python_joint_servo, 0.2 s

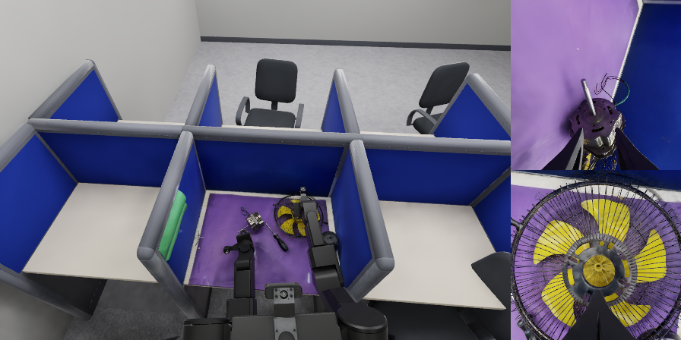R joints -39 1 7 -62 -5 -5 75, 612 -185 122, 43 1 -90, 1 -100 -1, 0. L joints 10 14 0 88 92 36 16, 517 110 80, 86 9 -50, 47 22 85, 30. Camera -106 77 1304, 65 -3 -76, -4 -100 0
right.servo_j([-0.689, 0.024, 0.119, -1.076, -0.085, -0.082, 1.316])
right.gripper.move(0.000)
left.servo_j([0.183, 0.247, -0.005, 1.531, 1.610, 0.627, 0.276])
left.gripper.move(0.030)

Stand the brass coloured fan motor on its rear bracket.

right.servo_j([-0.686, 0.032, 0.118, -1.078, -0.083, -0.086, 1.315])
left.servo_j([0.195, 0.217, -0.038, 1.498, 1.724, 0.599, 0.350])
